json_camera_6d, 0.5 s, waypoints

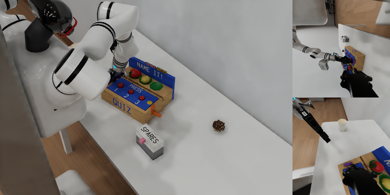R -141 -77 1430, -23 35 91, 87 -35 35, 0. L -278 -146 1399, 94 35 -2, -18 53 83, 27. Camera 1032, 0 -72 -70
{"right": {"position": [-0.141, -0.077, 1.430], "rotation": [-0.443, -0.869, 0.222, 0.867, -0.353, 0.351], "gripper": 0.000}, "left": {"position": [-0.278, -0.146, 1.399], "rotation": [-0.298, 0.771, -0.563, -0.181, 0.533, 0.826], "gripper": 0.027}}

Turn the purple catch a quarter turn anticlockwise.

{"right": {"position": [-0.141, -0.086, 1.422], "rotation": [-0.447, -0.866, 0.225, 0.864, -0.353, 0.359], "gripper": 0.000}, "left": {"position": [-0.233, -0.111, 1.384], "rotation": [-0.174, 0.795, -0.581, -0.207, 0.547, 0.811], "gripper": 0.025}}
